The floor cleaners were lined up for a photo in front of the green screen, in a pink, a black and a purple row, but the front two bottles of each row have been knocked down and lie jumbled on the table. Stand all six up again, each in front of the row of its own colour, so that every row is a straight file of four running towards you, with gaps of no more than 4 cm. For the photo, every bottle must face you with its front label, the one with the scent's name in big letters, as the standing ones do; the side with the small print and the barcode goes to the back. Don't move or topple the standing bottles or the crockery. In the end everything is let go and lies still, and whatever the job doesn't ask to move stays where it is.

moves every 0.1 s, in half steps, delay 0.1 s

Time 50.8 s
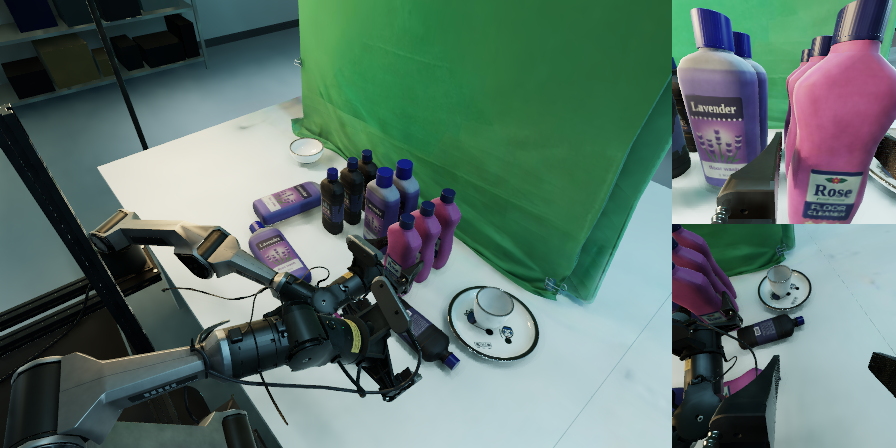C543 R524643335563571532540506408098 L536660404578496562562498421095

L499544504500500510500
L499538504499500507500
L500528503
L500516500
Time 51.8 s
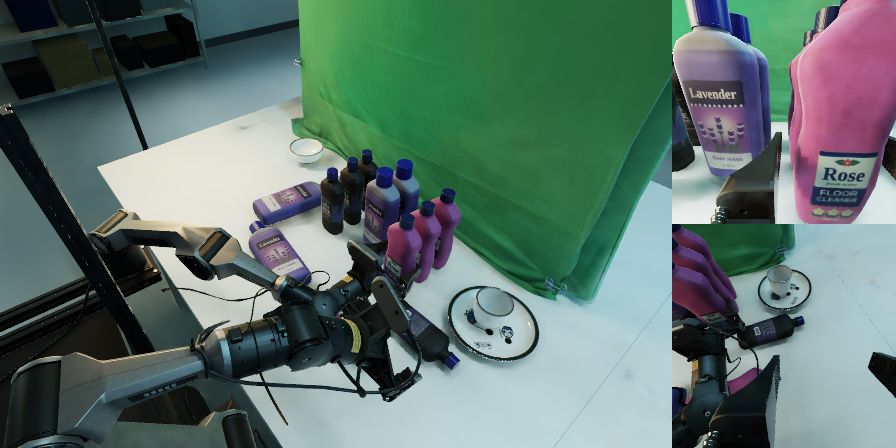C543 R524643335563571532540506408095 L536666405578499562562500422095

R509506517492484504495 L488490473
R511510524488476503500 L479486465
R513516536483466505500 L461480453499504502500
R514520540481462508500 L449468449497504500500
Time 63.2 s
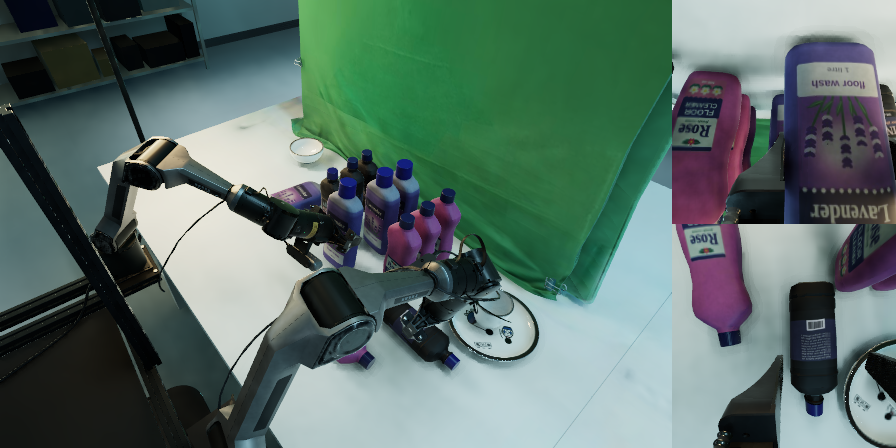C543 R540672368482594528578496562091 L504668425559563550434501576087

L545406508516510477490
L541406507513510477490
L538408507512510479490
L536408506510508477490
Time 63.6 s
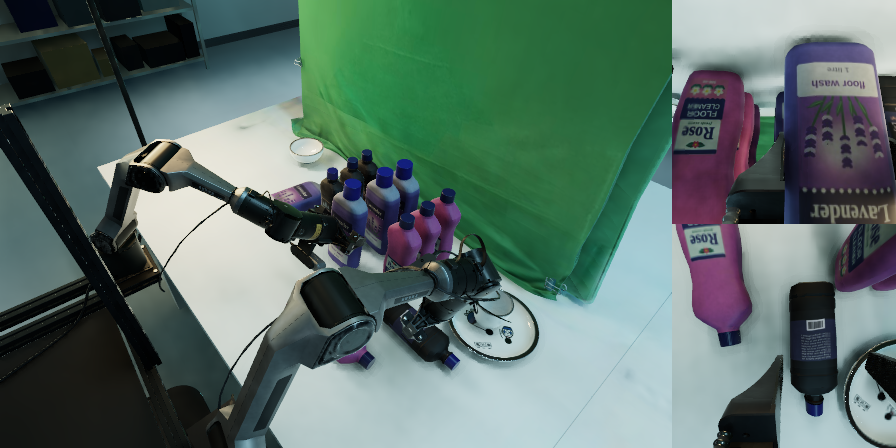C543 R540672368482594528578496562091 L506668425561561551437499577087

L535408507510508477490
L532408508510506477490
L531408506509506479490
L529408508507506478490
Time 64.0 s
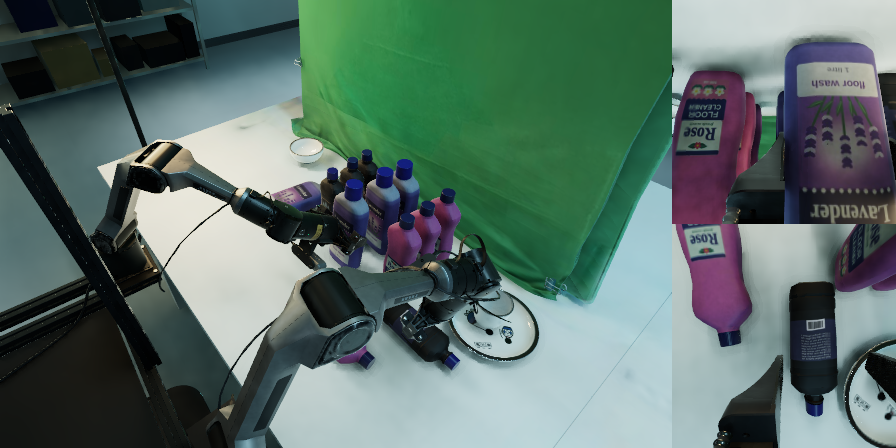C543 R540672368482594528578496562091 L507668425562560551438498578087

L529408508507506478490
L526414506508504481490
L519428505505504484490
L509448502503502490490
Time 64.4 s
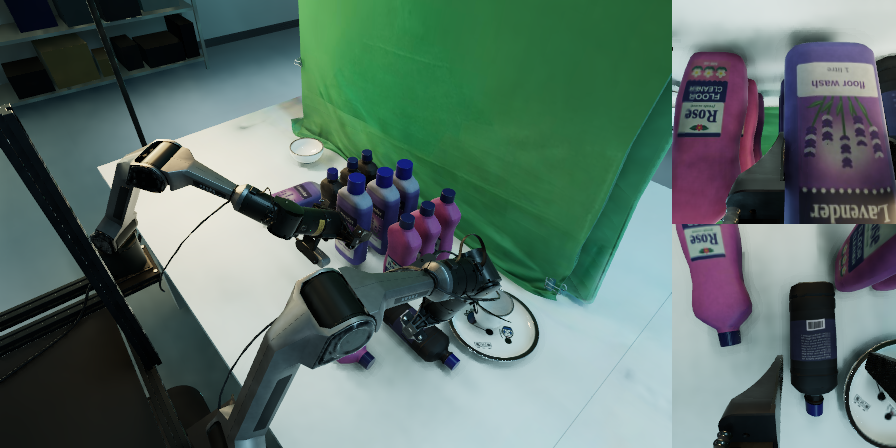C543 R540672368482594528578496562091 L511659426567554551439501580087

L502474501
hold
L497508500
L497508500
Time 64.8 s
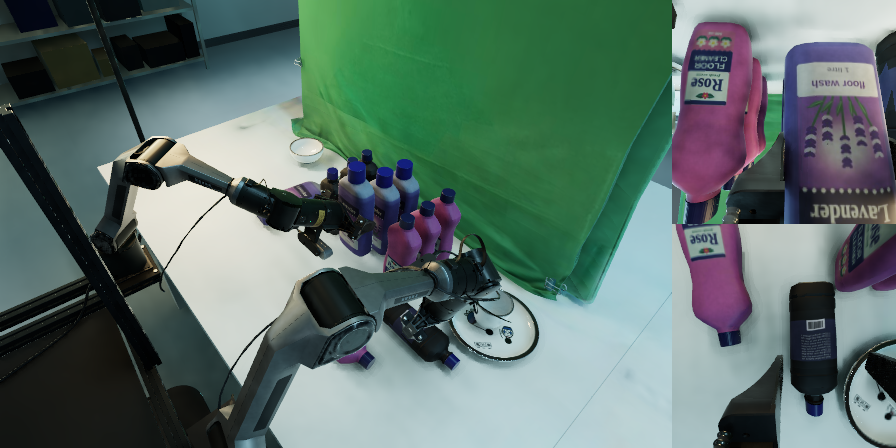C543 R540672368482594528578496562091 L511656426569552551440501580087

L499508502
L499508502
L497508500
L499506502
L500506500
L500506500
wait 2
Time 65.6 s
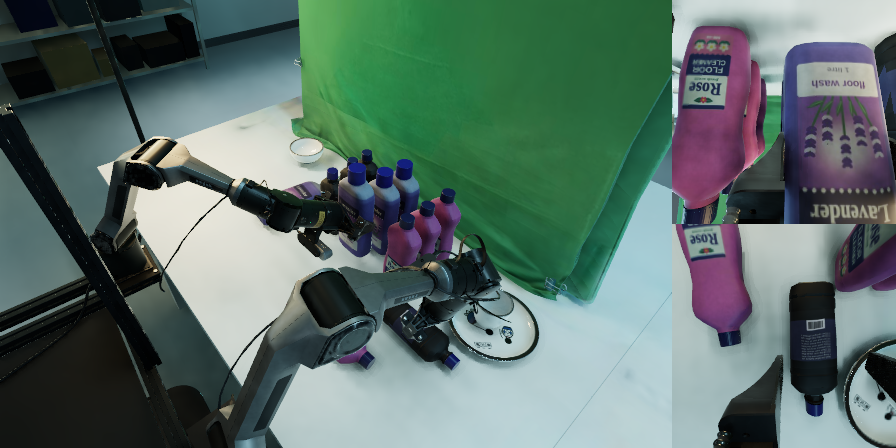C543 R540672368482594528578496562091 L511657426568553551440501580087

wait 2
R496514505500498503500 L502502501
R493530512498496506500 L503506502
R489548520498496509500 L505516507
R487564523498496509500 L507526511
R488568521 L511536512
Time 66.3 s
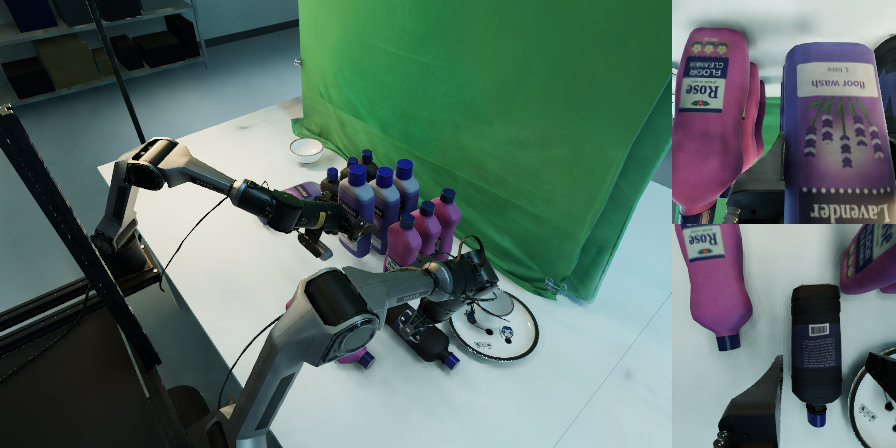C543 R538677370478594527577500564091 L511660428567553552438501579087

R488566516 L513538510
R490552510 L511530506
R491544505 L509528502
R491540505 L508524499
